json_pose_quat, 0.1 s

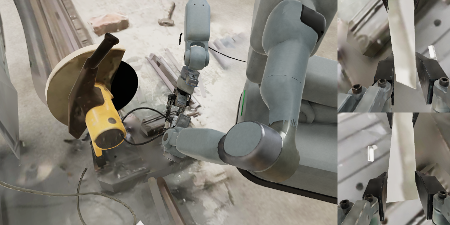R 335 158 171, 25 48 -84, 92 15 36, 30. L 331 223 168, 31 -60 -74, -93 -3 -37, 22. Camera 148 873 1096, 17 -63 -76, -97 -26 0
{"right": {"position": [0.335, 0.158, 0.171], "rotation": [0.050, -0.593, -0.755, -0.276], "gripper": 0.030}, "left": {"position": [0.331, 0.223, 0.168], "rotation": [0.092, 0.626, -0.691, 0.349], "gripper": 0.022}}

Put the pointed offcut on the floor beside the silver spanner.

{"right": {"position": [0.335, 0.158, 0.172], "gripper": 0.055}, "left": {"position": [0.332, 0.222, 0.167], "gripper": 0.000}}
